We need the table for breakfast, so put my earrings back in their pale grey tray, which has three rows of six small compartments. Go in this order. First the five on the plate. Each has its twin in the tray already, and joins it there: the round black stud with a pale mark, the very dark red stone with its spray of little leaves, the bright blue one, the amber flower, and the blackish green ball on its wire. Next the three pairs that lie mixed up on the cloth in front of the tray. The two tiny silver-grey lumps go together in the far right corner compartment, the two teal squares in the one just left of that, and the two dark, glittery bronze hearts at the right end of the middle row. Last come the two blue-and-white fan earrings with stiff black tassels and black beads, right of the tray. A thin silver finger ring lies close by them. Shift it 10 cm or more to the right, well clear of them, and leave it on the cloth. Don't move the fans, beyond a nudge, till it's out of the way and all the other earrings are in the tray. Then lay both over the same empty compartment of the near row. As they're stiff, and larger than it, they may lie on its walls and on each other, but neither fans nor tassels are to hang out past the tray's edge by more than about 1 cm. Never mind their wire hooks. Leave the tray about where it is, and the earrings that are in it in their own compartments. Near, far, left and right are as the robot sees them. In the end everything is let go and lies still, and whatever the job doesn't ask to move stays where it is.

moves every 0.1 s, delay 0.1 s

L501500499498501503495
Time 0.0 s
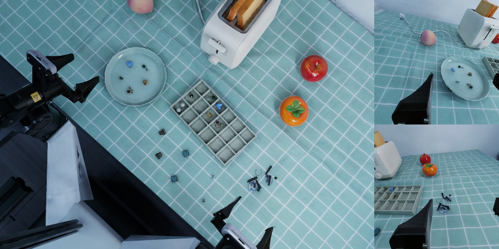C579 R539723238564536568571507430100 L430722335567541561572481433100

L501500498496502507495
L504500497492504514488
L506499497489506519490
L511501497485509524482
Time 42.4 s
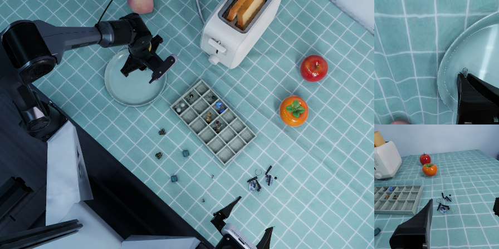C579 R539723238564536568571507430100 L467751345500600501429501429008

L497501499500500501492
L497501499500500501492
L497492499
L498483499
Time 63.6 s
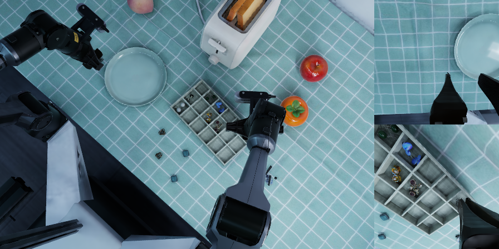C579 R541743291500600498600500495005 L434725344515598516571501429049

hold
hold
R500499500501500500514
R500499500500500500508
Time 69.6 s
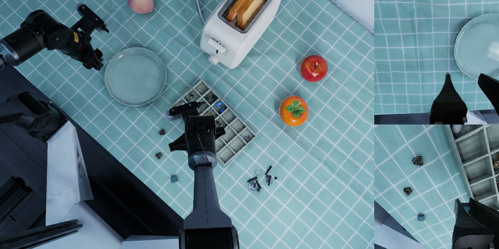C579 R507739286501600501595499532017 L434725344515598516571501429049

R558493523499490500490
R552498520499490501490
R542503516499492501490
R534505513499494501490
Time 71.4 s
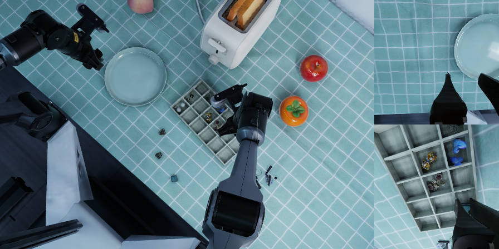C579 R535744296499600498589502545017 L434725344515598516571501429049

R500498500
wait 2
R500499500500500500514
R500499500500500500507
hold
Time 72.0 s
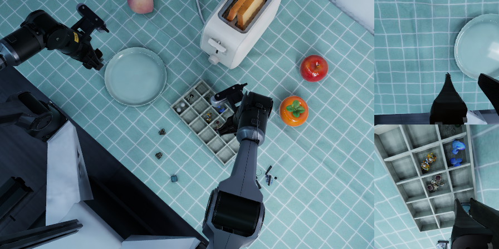C579 R535744296499600499589501545022 L434725344515598516571501429049

hold
hold
hold
hold
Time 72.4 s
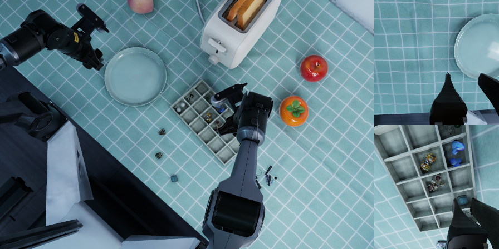C579 R535744297499600499589501545024 L434725344515598516571501429049

R498492498
R496484496
R481483483500503500500
R465485470499506500500
R448493455498510500508
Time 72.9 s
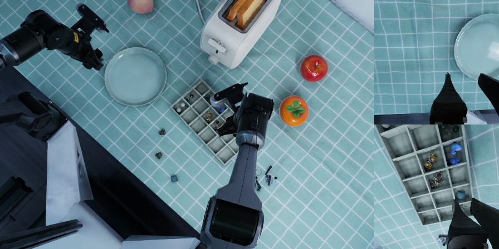C579 R533738294500600501590499544024 L434725344515598516571501429049

R439500449498511500508
R437505447499512500509
R437508447500513500505
R443511451500513499500
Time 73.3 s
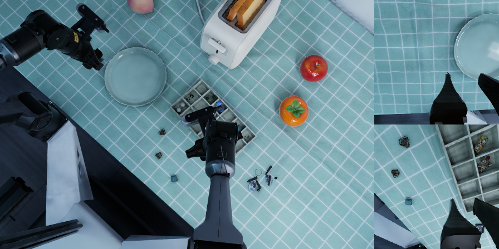C579 R515736280500600499594500535033 L434725344515598516571501429049

R448514455500512499500
R458517463500510499500
R466520469500508499500
R479520479500505499500
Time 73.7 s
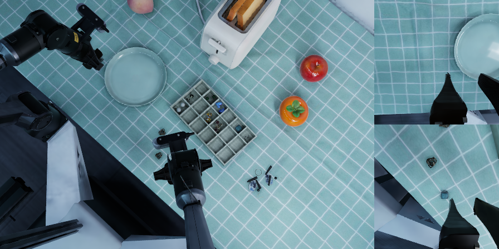C579 R494740264500600499598500522035 L434725344515598516571501429049

R487519486500503499500
R495513493
R499509496
R501506496
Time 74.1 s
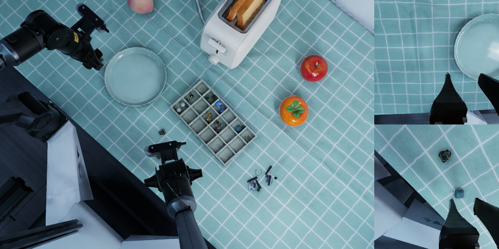C579 R489743260500600501598500518035 L434725344515598516571501429049

R501506496
R502506495
R502505496
R501504498
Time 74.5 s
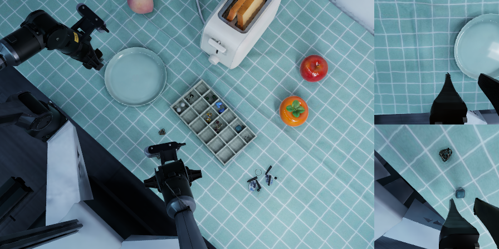C579 R489744259500600500598500518035 L434725344515598516571501429049

R501502500
hold
hold
hold
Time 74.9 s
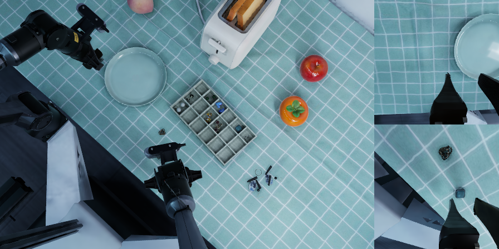C579 R490745259501600500598499518035 L434725344515598516571501429049

R499503504
R497506509
R497510510
R497511509
R498511508
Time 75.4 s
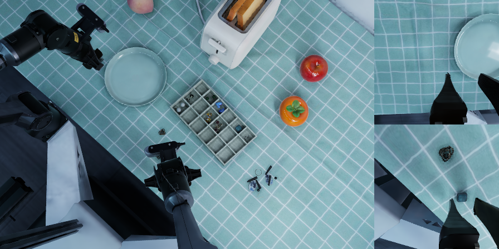C579 R489748260502600498598499518035 L434725344515598516571501429049

R498511505
R499508502
R500506501
R500503500
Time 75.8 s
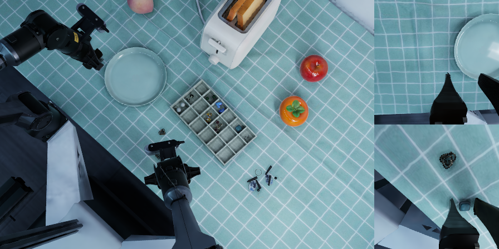C579 R489751262502600499598499518035 L434725344515598516571501429049

hold
hold
hold
R500501500500500500465
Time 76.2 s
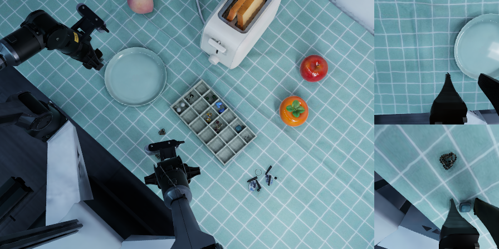C579 R489752262502600500598499518035 L434725344515598516571501429049

R500501500500500500465
R500500500500500500480
R500500499500500500484
R500500499500500500484
